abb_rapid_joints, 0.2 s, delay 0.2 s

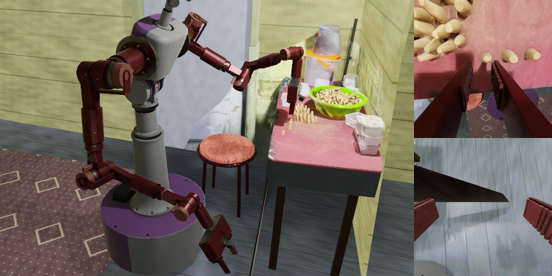R joints 116 -78 -86 -78 16 51 -8, 545 -401 -275, 51 -1 -86, 0 -100 1, 92. L joints 8 77 -49 -77 -47 115 -40, 639 326 62, 1 -1 -100, 0 -100 1, 20. Base. Head 47 47. Camera 796 -1374 804, -30 83 -48, 94 34 0
T_ROB_R: MoveAbsJ [116.2,-77.5,-86.2,-77.6,15.9,51.4,-7.8], vmax, fine, tool0;
T_ROB_R: g_MoveTo 92.0;
T_ROB_L: MoveAbsJ [8.4,76.8,-48.5,-76.6,-46.5,115.0,-39.6], vmax, fine, tool0;
T_ROB_L: g_MoveTo 19.5;
Set_base [0.0,0.0,0.0];
Set_head [47.1,47.2];

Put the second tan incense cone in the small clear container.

T_ROB_L: MoveAbsJ [8.8,76.9,-48.3,-76.5,-46.2,114.4,-39.6], vmax, fine, tool0;
T_ROB_L: g_MoveTo 24.3;
Set_head [46.9,47.1];
